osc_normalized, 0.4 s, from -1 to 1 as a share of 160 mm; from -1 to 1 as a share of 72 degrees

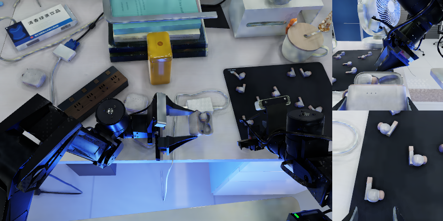R 265 -281 43, 69 8 -72, 12 -99 0, 35. L 267 -105 87, -9 -100 4, -100 9 1, 59. Camera 21 -2 688, 43 -7 -90, -11 -99 3

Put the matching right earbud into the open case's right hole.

[0.064, 0.037, -0.094, 0.000, 0.002, -0.050, 0.19, 0.000, 0.000, 0.000, 0.000, 0.000, 0.000, 0.57]
